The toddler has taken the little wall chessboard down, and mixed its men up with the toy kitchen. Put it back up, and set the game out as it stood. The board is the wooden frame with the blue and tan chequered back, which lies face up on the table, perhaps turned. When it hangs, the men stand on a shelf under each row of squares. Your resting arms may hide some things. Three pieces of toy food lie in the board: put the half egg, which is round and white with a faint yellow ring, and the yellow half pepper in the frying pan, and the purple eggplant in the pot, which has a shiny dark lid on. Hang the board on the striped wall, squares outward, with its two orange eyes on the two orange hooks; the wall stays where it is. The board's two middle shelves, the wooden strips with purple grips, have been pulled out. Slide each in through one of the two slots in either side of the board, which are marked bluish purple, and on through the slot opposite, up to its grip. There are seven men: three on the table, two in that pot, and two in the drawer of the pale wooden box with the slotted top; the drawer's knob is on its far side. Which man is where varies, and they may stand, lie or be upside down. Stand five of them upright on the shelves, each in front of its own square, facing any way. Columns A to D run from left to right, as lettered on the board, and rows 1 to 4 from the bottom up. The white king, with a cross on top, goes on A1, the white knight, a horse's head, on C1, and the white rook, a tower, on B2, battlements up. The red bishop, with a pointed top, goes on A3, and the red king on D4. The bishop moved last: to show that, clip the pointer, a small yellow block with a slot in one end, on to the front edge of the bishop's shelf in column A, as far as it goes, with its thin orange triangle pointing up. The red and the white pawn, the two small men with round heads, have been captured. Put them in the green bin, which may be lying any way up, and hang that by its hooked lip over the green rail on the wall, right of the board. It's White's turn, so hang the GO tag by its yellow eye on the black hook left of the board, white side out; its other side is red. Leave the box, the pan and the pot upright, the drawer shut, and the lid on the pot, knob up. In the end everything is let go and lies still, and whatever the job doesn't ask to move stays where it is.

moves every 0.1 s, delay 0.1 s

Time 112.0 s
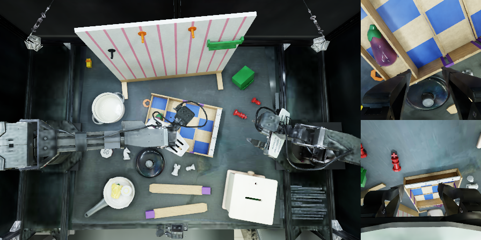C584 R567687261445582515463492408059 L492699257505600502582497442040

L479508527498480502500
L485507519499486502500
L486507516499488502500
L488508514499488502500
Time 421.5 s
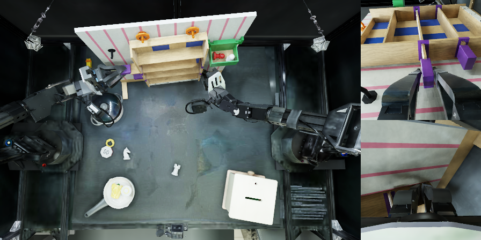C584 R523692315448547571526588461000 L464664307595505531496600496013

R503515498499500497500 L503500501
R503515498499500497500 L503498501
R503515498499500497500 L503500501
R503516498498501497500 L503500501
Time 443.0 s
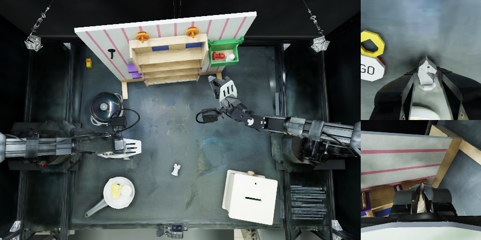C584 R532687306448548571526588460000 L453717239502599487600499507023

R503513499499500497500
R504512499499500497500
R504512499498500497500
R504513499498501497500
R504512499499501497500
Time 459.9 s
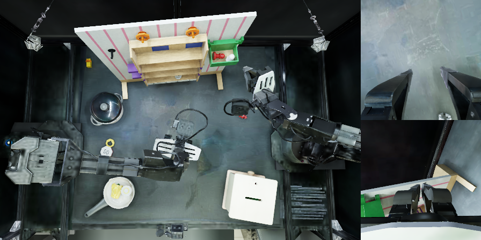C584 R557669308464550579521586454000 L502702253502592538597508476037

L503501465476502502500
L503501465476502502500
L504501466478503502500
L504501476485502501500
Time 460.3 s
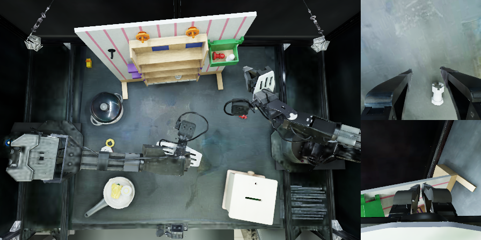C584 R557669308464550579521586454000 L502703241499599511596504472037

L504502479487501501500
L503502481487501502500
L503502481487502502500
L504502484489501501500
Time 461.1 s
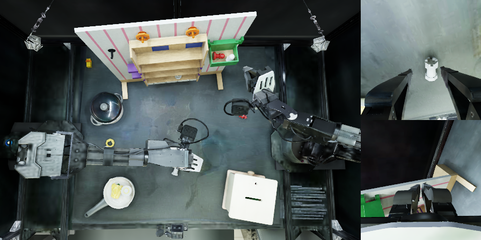C584 R557669308464550579521586454000 L501705232494599489595502469037

L504500490493501500500
L504500490493501500500
L504500492494500499500
L504500494497500499500
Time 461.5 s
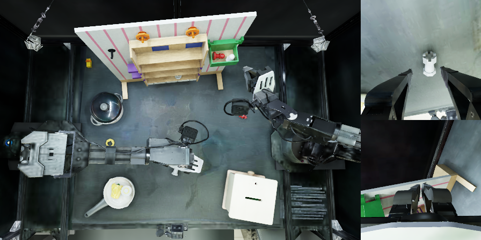C584 R557669308464550579521586454000 L501705230493598483595501469037

L504499496
L503499496
L504499496
L504499497
L502499496
L503499497
L503499498
L502499496
L503499497
L502499497
L502500497
L503499497
L503499497
L502500496
L503499497
L502500497
L502499498
L503507495
L503514493499501499500
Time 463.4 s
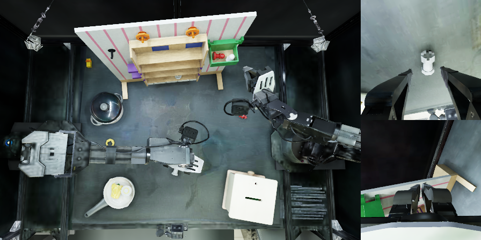C584 R557669308464550579521586454000 L502706229494598482595500469037

L501513493
L499514493
L497515493
L498515492
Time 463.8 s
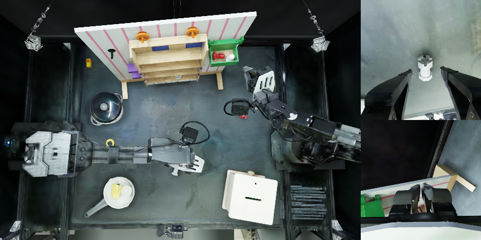C584 R557669308464550579521586454000 L503710229495598482595499469037

L498511492
L497509492
L497509492
L497510492
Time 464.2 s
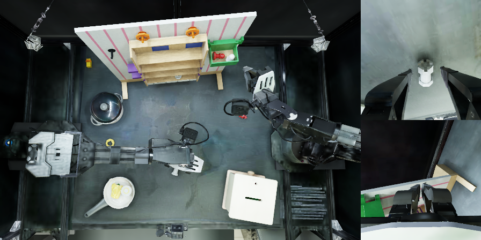C584 R557669308464550579521586454000 L503713228495598482595499469037

L497510493
L497510492
L498508493
L498506494
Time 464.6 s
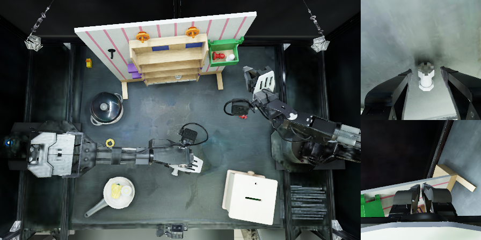C584 R557669308464550579521586454000 L503715228495598482595499469037

L498504494
L498503494
L497503494
L498502495
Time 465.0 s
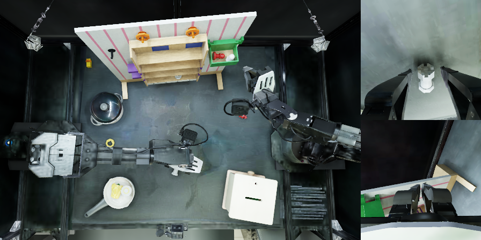C584 R557669308464550579521586454000 L502716227495598482595499469037

L498501497
L499501498
L499501498
hold
L499501498
L500501498
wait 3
L500500500499500500463
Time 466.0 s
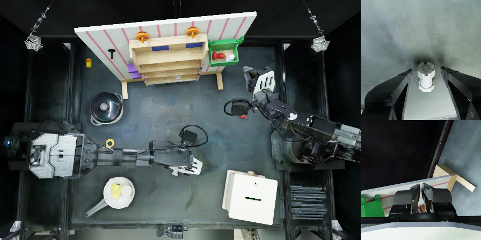C584 R557669308464550579521586454000 L502716226494598481595499468037

L500499500499500500463
L500499500500500500477
L499501501500500500479
L500500501500500500479
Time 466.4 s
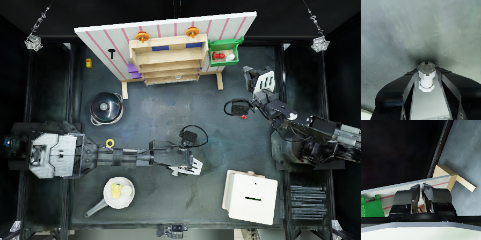C584 R557669308464550579521586454000 L502716226495598481595499468022

L500500502500500500479
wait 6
L499486500
L499473500
L500462507505499499490
L503454515510497496490
L504460525516496495490
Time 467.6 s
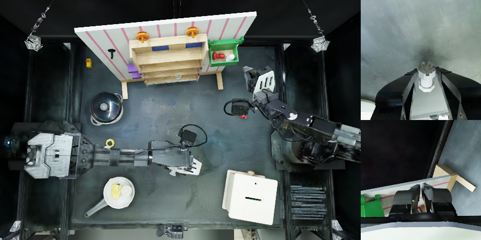C584 R557669308464550579521586454000 L500709229492599486595503469022

L502467529519496494490
L502472531521496494490
L501474532521496494490
L498477533522496495490
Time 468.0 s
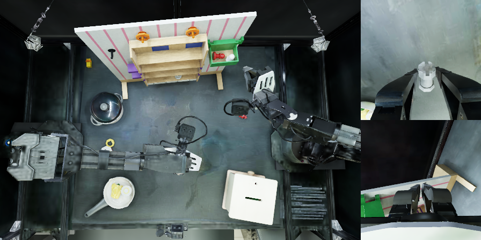C584 R557669308464550579521586454000 L500701239496600509596506474022

L497477534522495496490
L497477534522495496490
L497477535522495496490
L497477535522496495490
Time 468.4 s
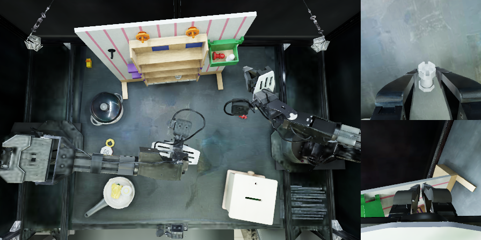C584 R557669308464550579521586454000 L499695251498594534598509482022

L497477534523496495490
L497477534523496496490
L496476534523496496490
L496476535523495496490
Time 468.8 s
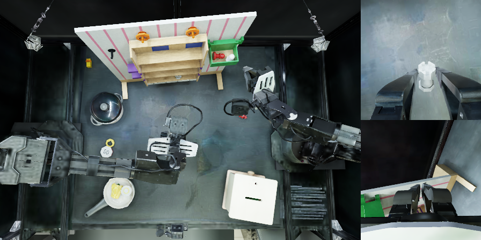C584 R557669308464550579521586454000 L497689263498582557599510489022

L497475535523495495490
L497476535523495495490
L497476534523496496490
L497477534523496496490
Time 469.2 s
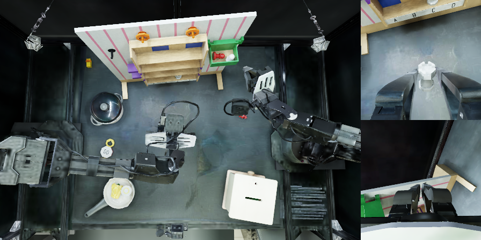C584 R557669308464550579521586454000 L496683274498564577600508497022

L496478535523495496490
L496480536523495497490
L495480538523494497490
L495483537522494498490
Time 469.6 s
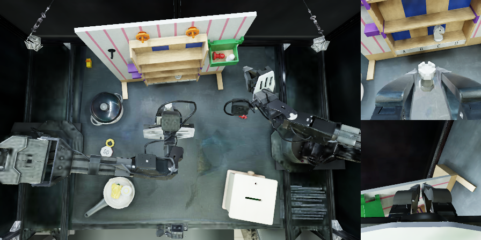C584 R557669308464550579521586454000 L494676284496543590600504503022

L496485532519495498490
L497487527516496498490
L498491517510498499490
L498495514506499499490
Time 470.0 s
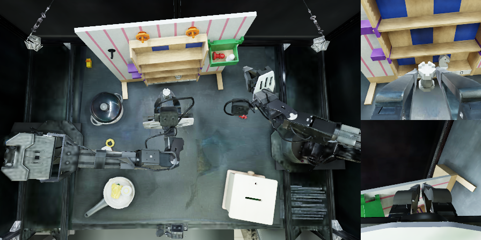C584 R557669308464550579521586454000 L493672293492527596600501507022

L498497514505499500490
L499497515504499499490
L498497515503499499490
L499498513503499500490
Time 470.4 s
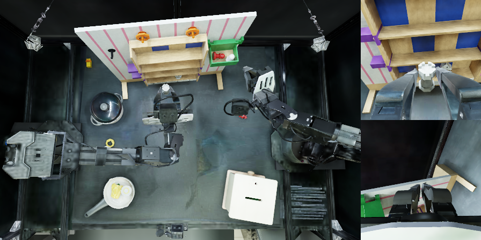C584 R557669308464550579521586454000 L493671296492524597600501508022

L499497512503499499490
L499497511503499499490
L499498511503499500490
L499497509
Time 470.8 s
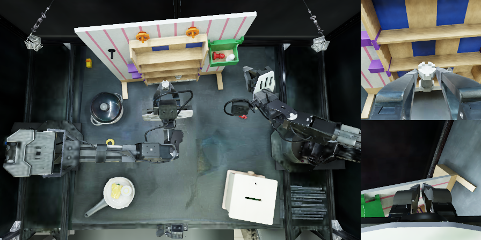C584 R557669308464550579521586454000 L492671299492523597600501508022

L499498507
L500499505
L500498504
L500498504
L500499504
L500499504
L499499504
L499499504
L500499504
L500498504
L500498504
L500499504
L500499504
L499498508502499499490
L499497512
L499498514502499498490
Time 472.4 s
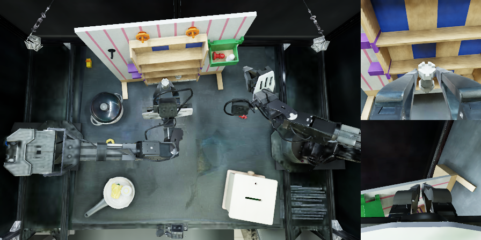C584 R557669308464550579521586454000 L492671300492522597600501508022

L499498511
L499498510
L499497509502499498490
L499496511502499497490
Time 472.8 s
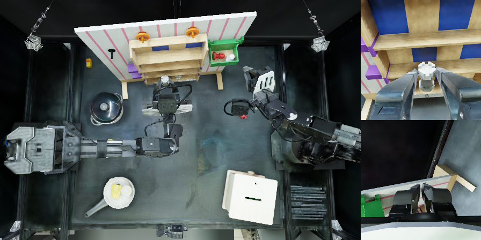C584 R557669308464550579521586454000 L492671303492522597600499509022

L498496512502499498490
L499495509
L499496506
L499496504
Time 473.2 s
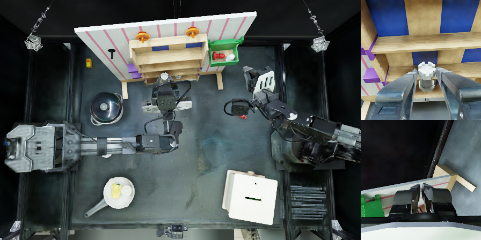C584 R557669308464550579521586454000 L492671305491522597600499509022

L500496504
L500496504
L499495504
L499496504
L499496504
L499495504
L500496504
L500496504
L500496504
L500496504
L500496504
L499496503
L499497502
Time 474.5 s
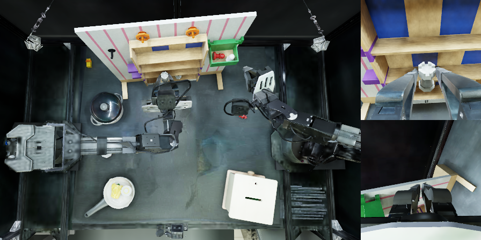C584 R557669308464550579521586454000 L492671306491521597600498509022

L500498500
L500498500
L500498500
hold
L500498500
L500497500
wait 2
L500500504
L500501508
L499501511
L499501511
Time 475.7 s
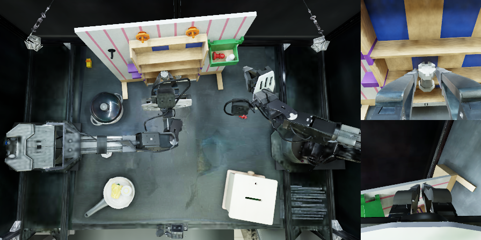C584 R557669308464550579521586454000 L492671308491520597600497510022

L499500509
L499501505
L499501505
L499501506
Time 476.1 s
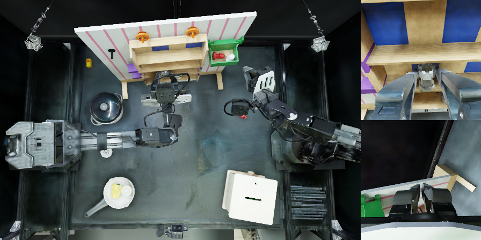C584 R557669308464550579521586454000 L492671310491520597599497510022

L499501507
L498501507
L499501504
L499501502
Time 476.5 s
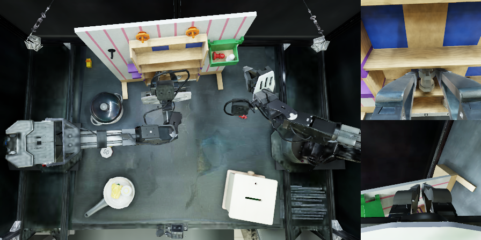C584 R557669308464550579521586454000 L491671312491520597599497510022

hold
hold
hold
hold
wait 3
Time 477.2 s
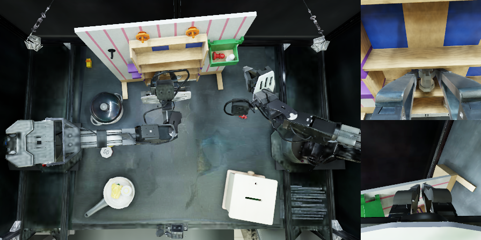C584 R557669308464550579521586454000 L491671312491520597600497510022

hold
L500501500
L500503500
L500503500500500500518
L500503500500500500518
L500503500500500500515
L500502500
L500503500
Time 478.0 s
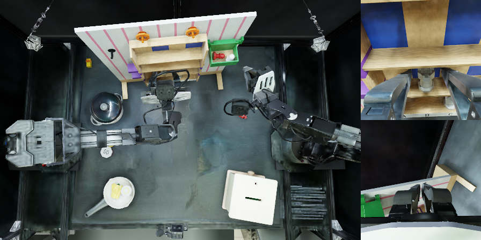C584 R557669308464550579521586454000 L491671312491520598600498509039

hold
L500502500
L500502500
hold
L500502500
L500502500
L500502500
L500502500
hold
L500502500
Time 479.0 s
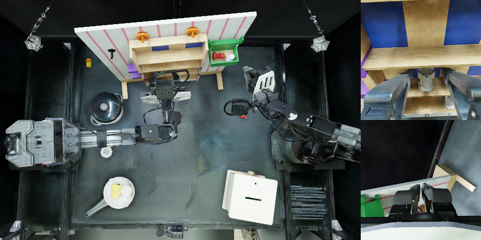C584 R557669308464550579521586454000 L491672312491520598600497509039

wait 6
R512509504500500500536 L500499493
R523518507500500500536 L501499487
R525519508500501500526 L502499485
R525520503501494497507 L504498473
R524522498502487493500 L506497463
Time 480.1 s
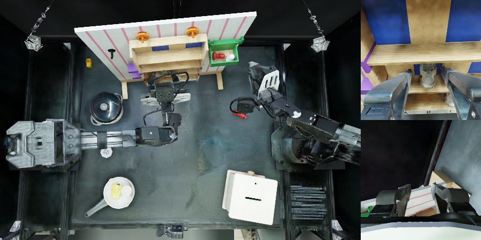C584 R564674310463550578523587455035 L490672309490520597599498511039

R521520497502485491500 L504484461498506500500
R514515497502483490500 L502473463497511500500
R507510496501487492500 L499471475498511499500
R506509496501488492500 L496467481497512500500
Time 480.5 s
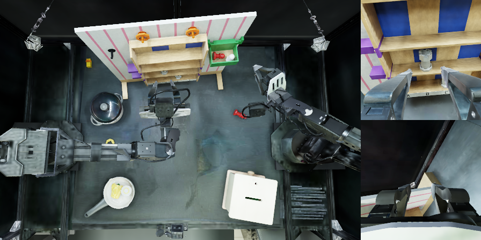C584 R570679310454552572539585464035 L491666298498522597600498502039

R505510495501486492500 L495464483497515502500
R507510496500488493500 L495463484497515501500
R507509496500488493500 L496463482497516501500
R506509494500486492500 L495461482497517501500
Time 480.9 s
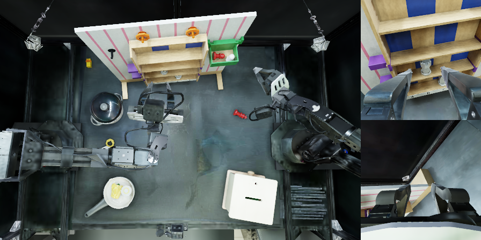C584 R571681309448554566552581474035 L489655294512526596599501487039

R505509495500487492500 L495464483497516501500
R505509495500487492500 L495463483497517501500
R505509494501486492500 L495463481497517502500
R505509495500488493500 L496465483497516501500
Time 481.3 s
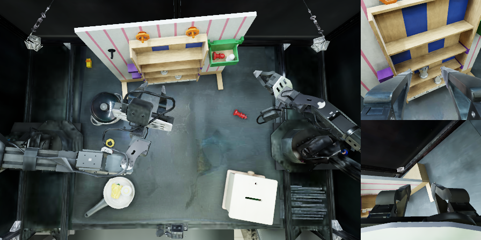C584 R573683307443559557563576485035 L487642289529530591595502468039

R504508496500488493500 L496465482497516501500
R504509495500487492500 L496465482497517502500
R503506497501487493500 L497466482497516501500
R503505497501487493500 L497463481497517500500
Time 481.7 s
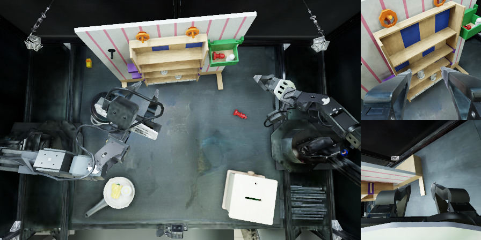C584 R575686305440564549572570497035 L484632285544535583588504452039

R503505496501486492500 L497460480497518500500
R503505497501487493500 L498462481497516500500
R503506496501487493500 L498461481496516500500
R503506496501487493500 L498459480496517500500
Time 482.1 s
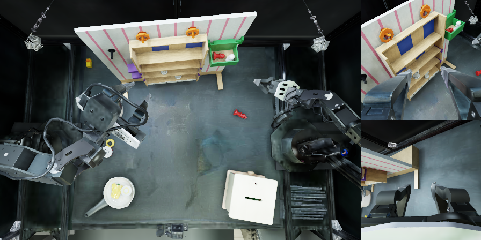C584 R576688303439569540577563510035 L482620280557539572577504437039

R502505496501488493500 L498461482496516499500
R502505496501485492500 L498462483496516499500
R503506494502482490500 L498463485496515500500
R504507493502481489500 L500473490497510499500
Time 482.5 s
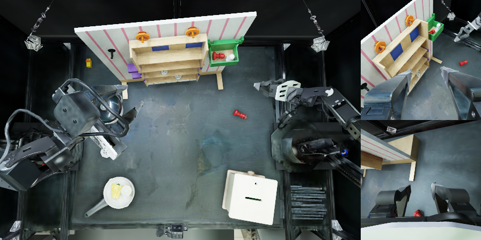C584 R577690301440574530580554526035 L480608274568544558564503423039

R503507493502481489500 L502485494498505498500
R502507492502480489500 L503493496
R502507492502480489500 L504496497
R500507491502479489500 L503496498
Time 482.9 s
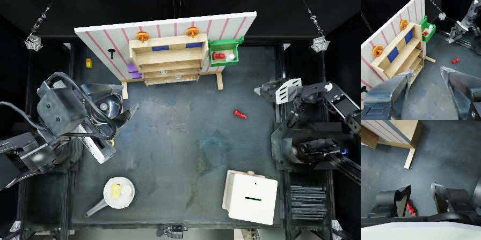C584 R578693298445581519578542546035 L480606273571544555562500421039

R499507491502478489500 L504495498
R499507490502478489500 L504496498
R499506490503479489500 L504496498
R499506490503479489500 L504496498
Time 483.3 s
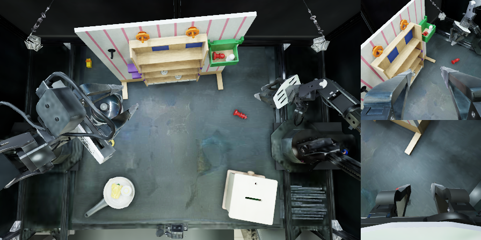C584 R578695294453588509569530565035 L480606273571544555561500421039

R499506490502478489500 L504496498
R499505490502478488500 L504496498
R498505490503478488500 L504496498
R496507486503478489500 L504497498
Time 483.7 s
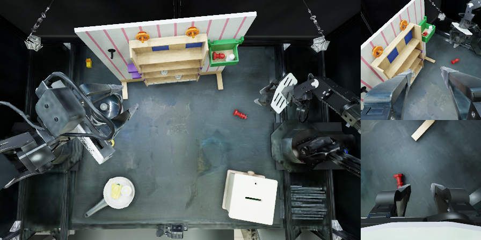C584 R578697291465594501554519582035 L480605273571544555561500421039

R495508483502480489500 L503498499
R496507487501486492500 L503499499
R495505489501493496500 L503499499
R495505489 L503500499
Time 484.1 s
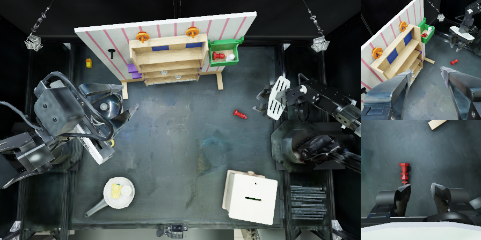C584 R577700286474597498540513591035 L480605273571544555561500421039

R494505488 L503500499
R495505488 L503499499
R497505489 L503499499
R498505490 L503500499
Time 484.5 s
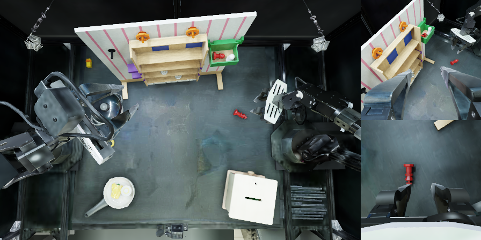C584 R575701283474597498540512591035 L480605273571544555561500421039

R498505491 L503500499
R498504491 L503499499
R498504491 L503499499
R499503493
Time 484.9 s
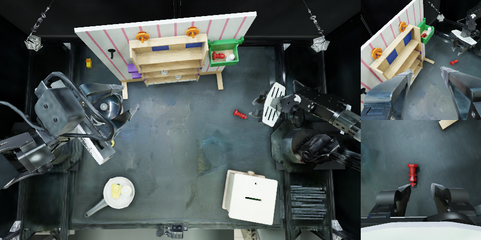C584 R573701281474597498540512591035 L480605273571544555561500421039

R501503495
R501503497
R502503496
R501502497
R502502497
R502503497
R501502497
R502503497
R501502497
R502502497
R501502497
R501502497
R501502497
R498503494504499498500
R494504490509500495500
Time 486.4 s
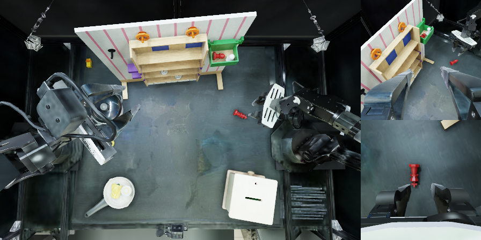C584 R573702280475597500541511590035 L481605273572544554560500420039

R489504485515499493500
R493503488511497495500
R497502494506495497500
R504503500502498498500
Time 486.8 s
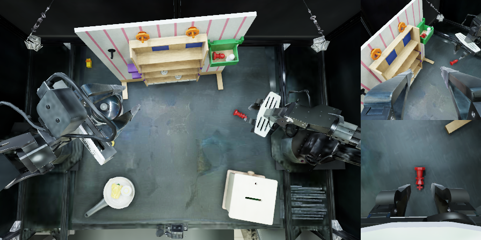C584 R570702276479597512541498591035 L481605273572544554560500420039

R503503499
R502503498
R502502498
R502503498
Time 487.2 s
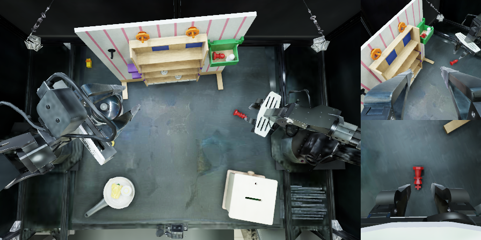C584 R570702277480597513541497591035 L481605273572544554560500420039

R502503498
R502503498
R503503498
R503503498
R502502498
R503503498
R502503498
R502502498
R503503498
R503503498
R502502498
R502502498
R502502498
R500505498495500501500
R498508497491500503500
R499507499492501503500
R498507499491501503500
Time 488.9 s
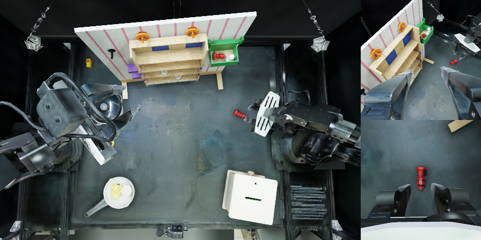C584 R569703276477597506541504591035 L481605273572544554560500420039

R497508497490500504500
R498505499493501503500
R499502500496502501500
hold
